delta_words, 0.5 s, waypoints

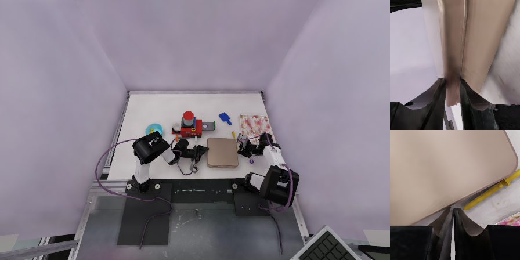R 283 885 369, -63 68 38, 50 -1 86, 0. L 79 894 377, 96 30 -2, -30 95 -2, 19. Camera 945, 1 86 51, 100 -1 0

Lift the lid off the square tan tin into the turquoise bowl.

R right 0 open 1 L left 2 up 9 near 1 cw 1 close 5
